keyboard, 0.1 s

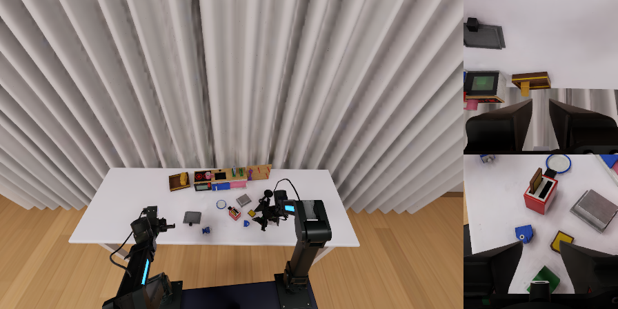R 117 943 436, -64 75 20, 29 0 96, 45. L -341 862 377, -7 64 77, -100 -1 -8, 18. Camera 1016, 0 73 68, 100 0 0

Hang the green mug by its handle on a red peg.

R> d6 f1 s4 e4 L> x1
